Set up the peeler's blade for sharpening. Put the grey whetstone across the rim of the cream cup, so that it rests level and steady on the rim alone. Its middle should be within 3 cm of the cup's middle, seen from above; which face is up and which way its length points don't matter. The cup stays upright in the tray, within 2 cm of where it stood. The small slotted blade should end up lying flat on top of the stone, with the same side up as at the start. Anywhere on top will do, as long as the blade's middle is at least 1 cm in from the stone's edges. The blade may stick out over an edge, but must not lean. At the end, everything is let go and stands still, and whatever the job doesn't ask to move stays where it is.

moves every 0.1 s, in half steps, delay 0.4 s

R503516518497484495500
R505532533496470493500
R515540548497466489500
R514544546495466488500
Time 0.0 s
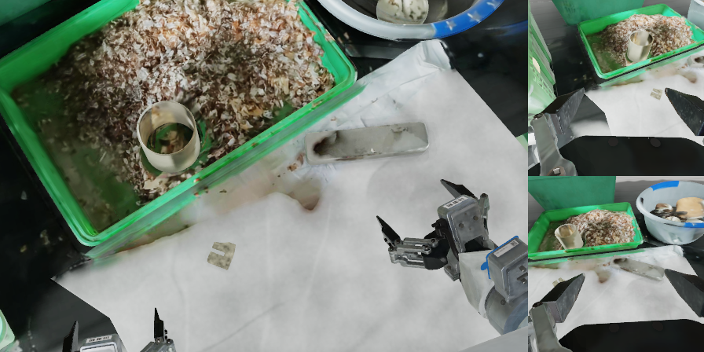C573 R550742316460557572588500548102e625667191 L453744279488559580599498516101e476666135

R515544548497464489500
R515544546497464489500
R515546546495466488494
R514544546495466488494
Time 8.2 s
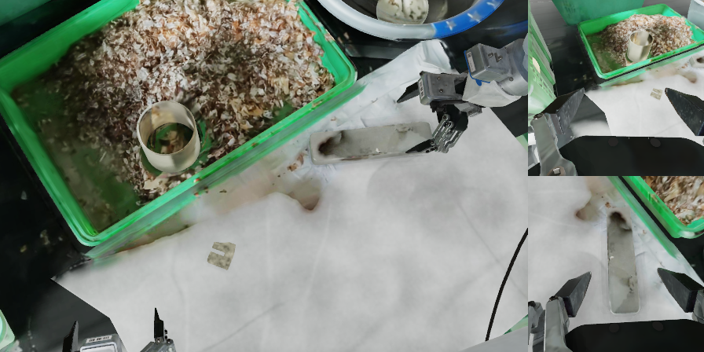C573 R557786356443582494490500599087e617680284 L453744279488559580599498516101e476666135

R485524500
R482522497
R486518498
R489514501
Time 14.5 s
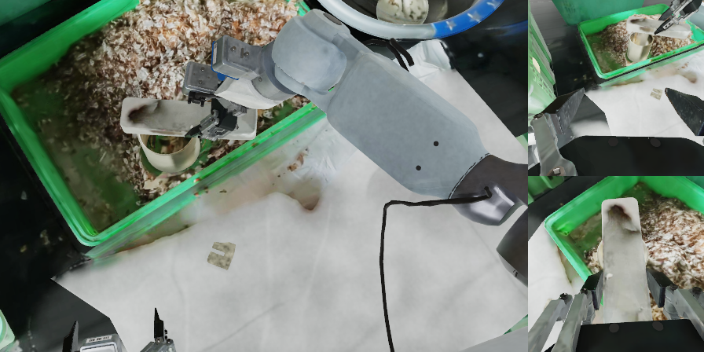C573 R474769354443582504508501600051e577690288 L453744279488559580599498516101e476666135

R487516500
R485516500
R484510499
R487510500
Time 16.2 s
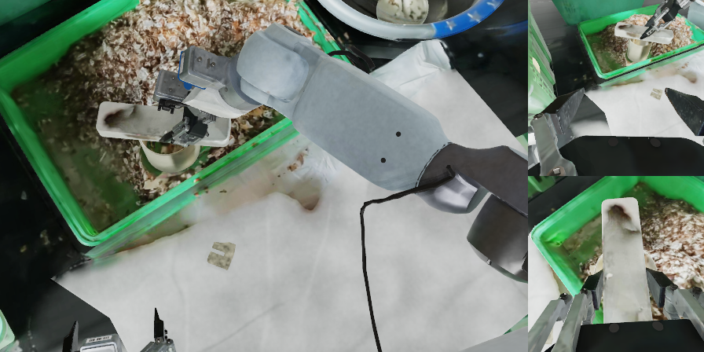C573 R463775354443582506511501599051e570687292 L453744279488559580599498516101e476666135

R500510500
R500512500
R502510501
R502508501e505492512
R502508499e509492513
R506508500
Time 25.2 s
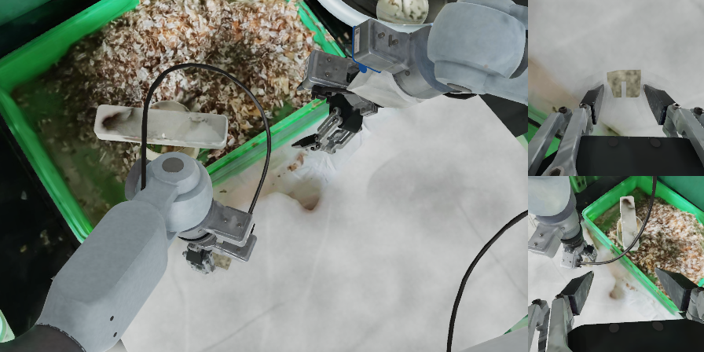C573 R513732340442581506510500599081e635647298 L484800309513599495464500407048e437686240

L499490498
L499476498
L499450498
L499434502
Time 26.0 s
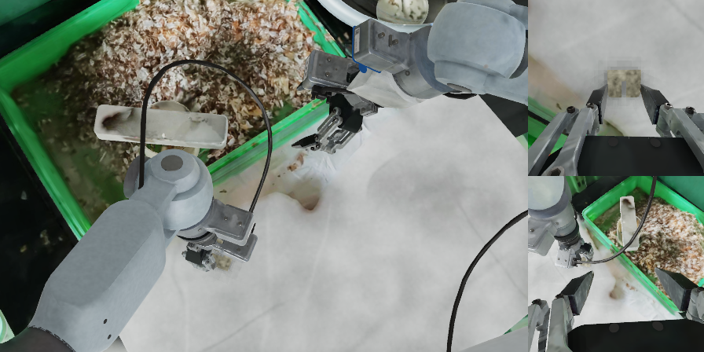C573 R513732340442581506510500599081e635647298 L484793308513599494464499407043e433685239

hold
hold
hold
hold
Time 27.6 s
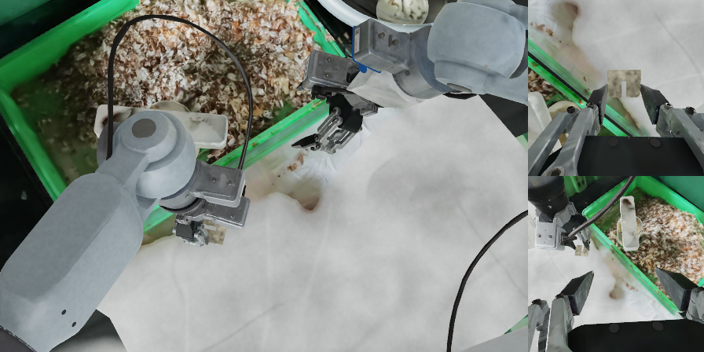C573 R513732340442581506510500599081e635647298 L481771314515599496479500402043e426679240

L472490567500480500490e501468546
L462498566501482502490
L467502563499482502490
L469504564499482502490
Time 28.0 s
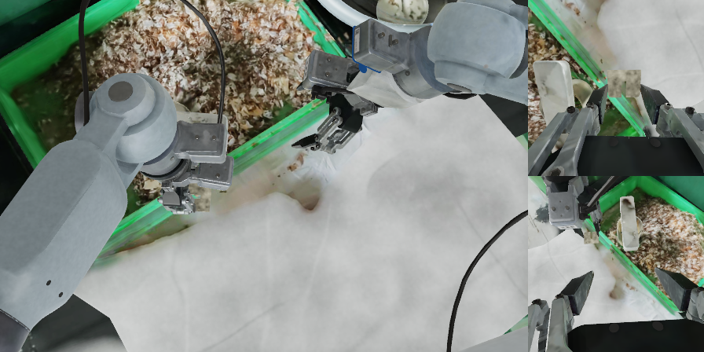C573 R513732340442581506510500599081e635647298 L476764324515599499494500400043e425675245

L468504566500484500490
L478504537500490500490e508480529
L480506532500490500490e505480526
L479508536501490502490
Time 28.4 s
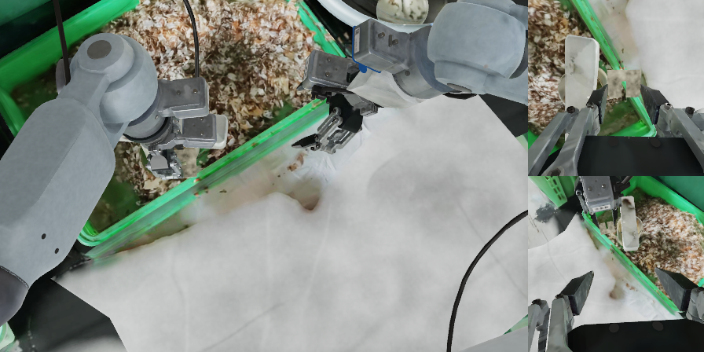C573 R513732340442581506510500599081e635647298 L470763338514599501509500400043e427670254

L478508539501490502490
L489504524500494500490
L492508519500494500490
L493512517
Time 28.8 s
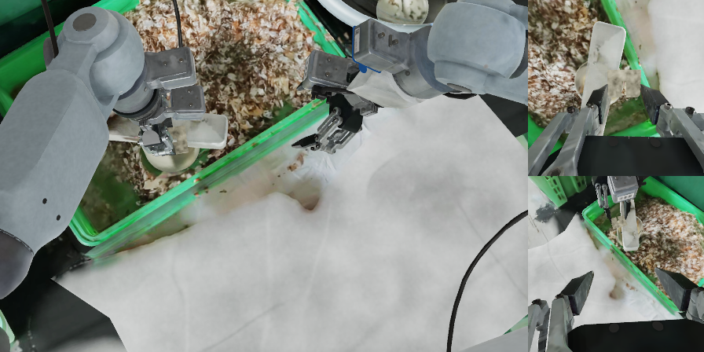C573 R513732340442581506510500599081e635647298 L466764345515599502516500401043e430668259

L495512515500496500490e509488517
L494510515e508486517
L488510513499496502490
L495510511
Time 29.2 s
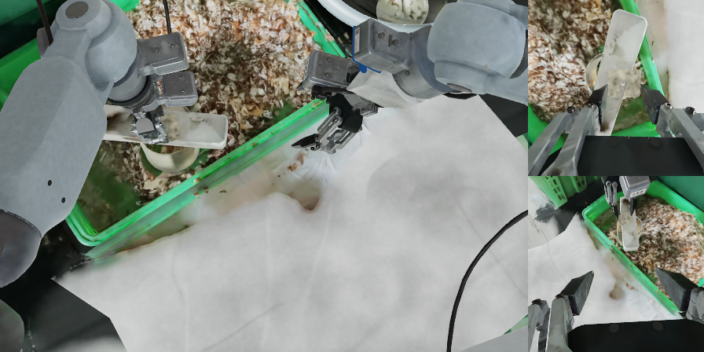C573 R513732340442581506510500599081e635647298 L464766350514599503520500402043e433667263

L497510512500496500490
L497506512
L498502508
L500500506
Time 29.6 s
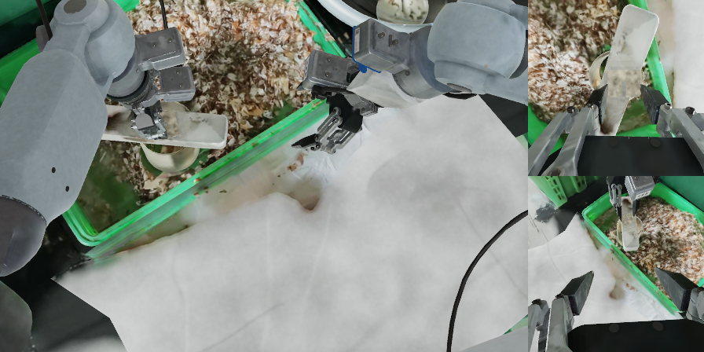C573 R513732340442581506510500599081e635647298 L462769352514599503523499403043e435666266

L503498505
L503498503
L503498503
L503498503
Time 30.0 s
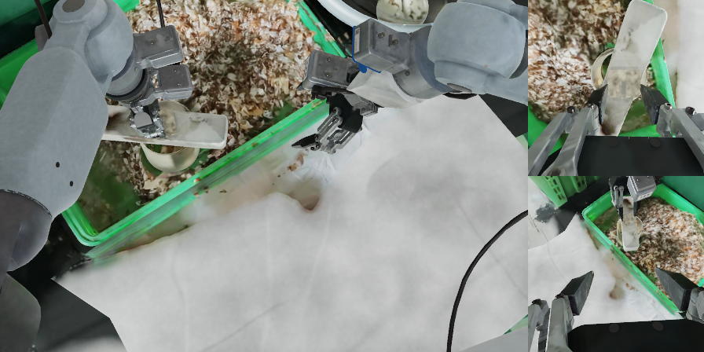C573 R513732340442581506510500599081e635647298 L462770353514599503525499403043e437666267

L501498502
hold
L501502502
L502506501
L500510500
L499512498
L499510498
L499510496
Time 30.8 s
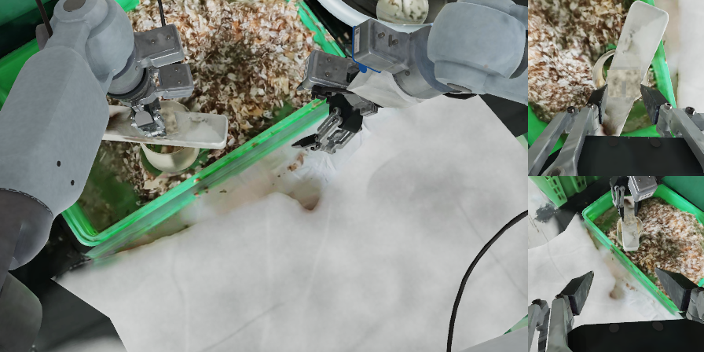C573 R513732340442581506510500599081e635647298 L462770354514599504525500403043e437666267

L500510494
L500510492
L500510492
L500500500
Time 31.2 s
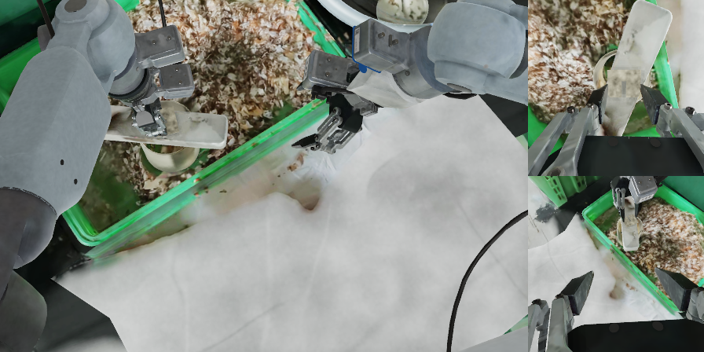C573 R513732340442581506510500599081e635647298 L462771354514599504525500403043e438666267

hold
hold
hold
hold
L499502498500500500514
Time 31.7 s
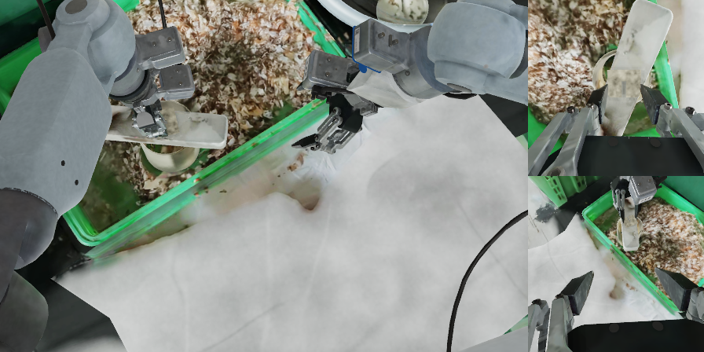C573 R513732340442581506510500599081e635647298 L462771354514599504525500403043e438666267

L499502498500500500513
L498502499500500500510
hold
hold
hold
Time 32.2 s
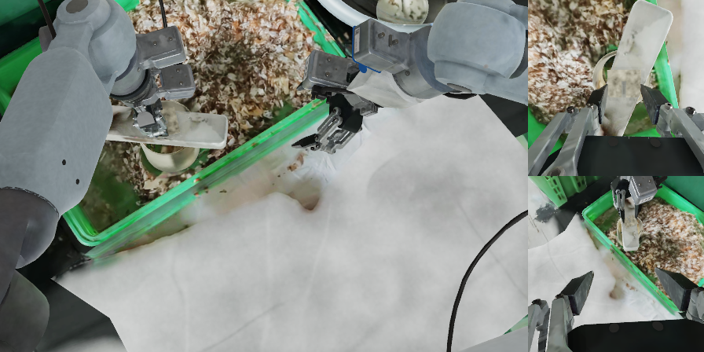C573 R513732340442581506510500599081e635647298 L462771354514599504525500403051e439666268

hold
L501486498
L501472498
L498452501500500500508
L497436503502500501508
L494430505502502501506
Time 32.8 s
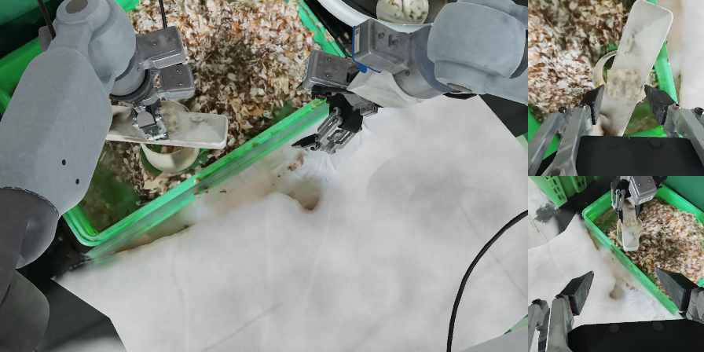C573 R513732340442581506510500599081e635647298 L462771354514599504525500403054e438666267

L497432503
L494436505
L491440502e463464497
L495464503e475472499
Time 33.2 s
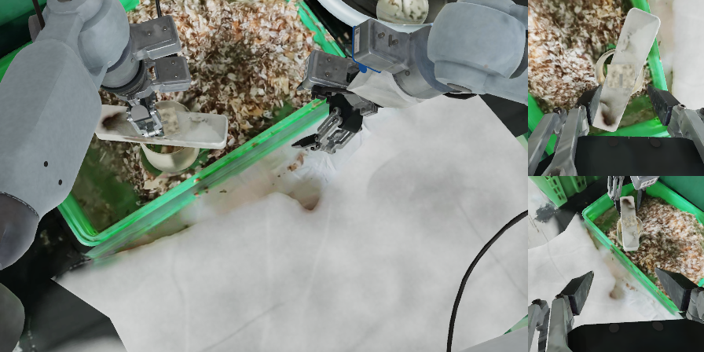C573 R513732340442581506510500599081e635647298 L461762353514599503525499403061e433663266

L493488504
hold
hold
hold
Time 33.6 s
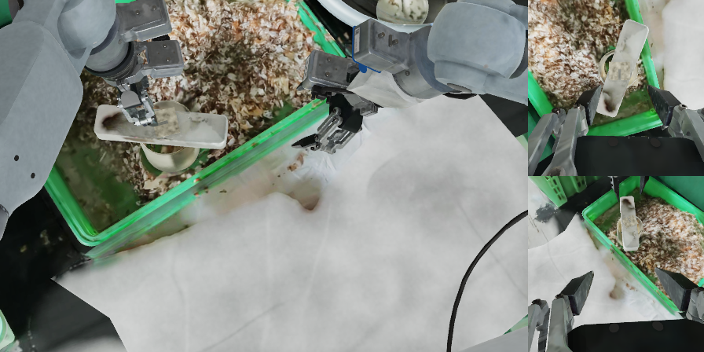C573 R513732340442581506510500599081e635647298 L460749354514599504525500403062e427658265

hold
hold
hold
hold
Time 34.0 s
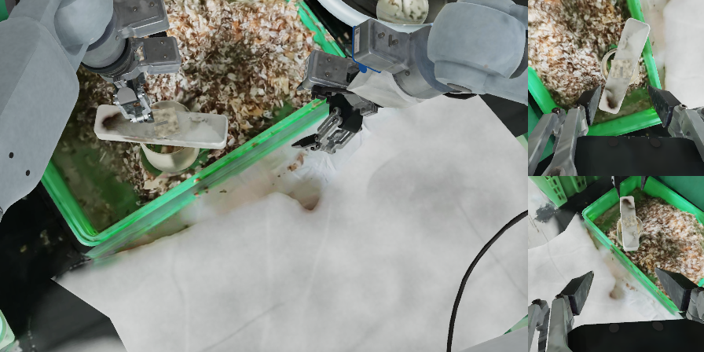C573 R513732340442581506510500599081e635647298 L460749353514599503524500403062e427657265

hold
hold
hold
hold
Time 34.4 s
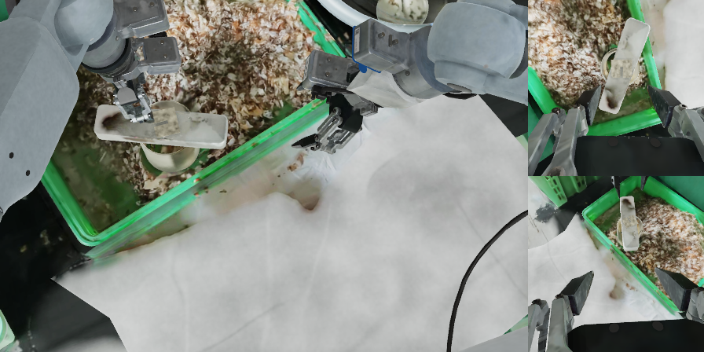C573 R513732340442581506510500599081e635647298 L460749353514599503524500403062e427657265

hold
hold
hold
hold
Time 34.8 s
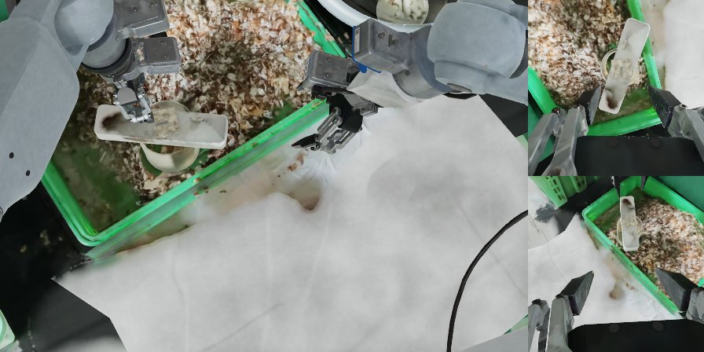C573 R513732340442581506510500599081e635647298 L460749353514599503524500403062e427657265

done
